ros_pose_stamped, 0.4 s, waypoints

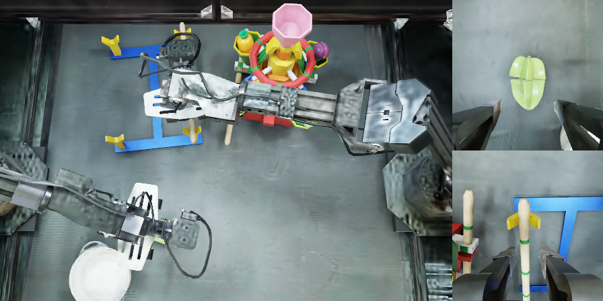R 143 56 97, 18 3 -98, -10 99 1, 25. L -91 128 69, -1 -10 -99, -99 15 0, 60. Camera -151 -21 908, 26 0 -97, 0 -100 0
right_pose: {position: {x: 0.1430, y: 0.0561, z: 0.0968}, orientation: {x: -0.051, y: 0.995, z: 0.011, w: 0.089}}
right_gripper: {position: 0.0250}
left_pose: {position: {x: -0.0914, y: 0.1279, z: 0.0688}, orientation: {x: 0.651, y: -0.757, z: 0.035, w: 0.038}}
left_gripper: {position: 0.0597}

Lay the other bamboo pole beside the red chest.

right_pose: {position: {x: 0.1484, y: 0.0543, z: 0.0680}, orientation: {x: -0.050, y: 0.995, z: 0.007, w: 0.089}}
right_gripper: {position: 0.0245}
left_pose: {position: {x: -0.0915, y: 0.1276, z: 0.0691}, orientation: {x: 0.651, y: -0.757, z: 0.035, w: 0.038}}
left_gripper: {position: 0.0611}
